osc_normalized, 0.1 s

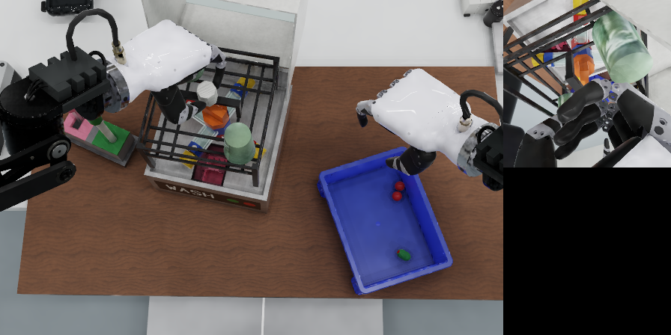R 390 -134 259, -14 47 -87, 80 57 18, 51, tips -57 105 188, -62 177 204, -63 120 151, -83 124 141, -103 129 132. L 446 85 277, -21 -50 -84, 84 -54 11, 23, tips 36 115 188, 39 176 198, 43 127 147, 64 131 139, 85 135 132. Camera 159 4 976, 26 3 -96, 2 -100 -3

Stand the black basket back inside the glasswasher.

[0.000, 0.000, 0.000, 0.000, 0.000, 0.000, -0.05, 0.000, 0.000, 0.000, 0.000, 0.000, 0.000, 0.000, 0.000, 0.000, 0.000, 0.000, 0.000, 0.000, 0.000, 0.000, 0.002, -0.001, -0.013, 0.000, 0.000, 0.000, 1.00, 0.000, 0.000, 0.000, 0.000, 0.000, 0.000, 0.000, 0.000, 0.000, 0.000, 0.000, 0.000, 0.000, 0.000, 0.000]
